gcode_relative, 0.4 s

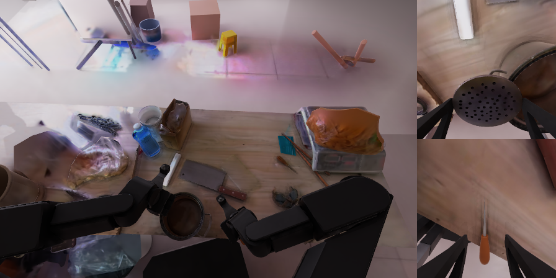R 351 -222 43, 1 0 -100, 37 -93 1, 46. L 489 26 114, 1 0 -100, -59 -81 -1, 84. Base. Camera 354 -120 745, 46 -12 -88, -24 -97 1

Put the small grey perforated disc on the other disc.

T1 G91 G1 X0.0 Y0.0 Z0.0 A0.0 B0.0 C0.0 S45.8
T2 G91 G1 X-33.2 Y-40.2 Z7.7 A0.2 B-0.4 C-4.8 S60.0
